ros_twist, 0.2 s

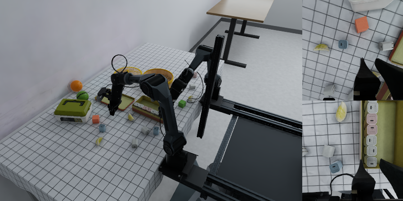R 170 69 62, 33 -2 -94, -5 -100 0, 44. L 405 210 82, 21 10 -97, 29 -96 -4, 33. Camera -213 932 875, 37 -70 -61, -88 -47 1

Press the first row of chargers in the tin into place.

right_twist: {linear: {x: 0.034, y: 0.032, z: 0.000}, angular: {x: 0.03, y: 0.03, z: 0.03}}
right_gripper: {position: 0.065}
left_twist: {linear: {x: -0.188, y: 0.137, z: 0.060}, angular: {x: -0.04, y: 0.02, z: -0.54}}
left_gripper: {position: 0.045}
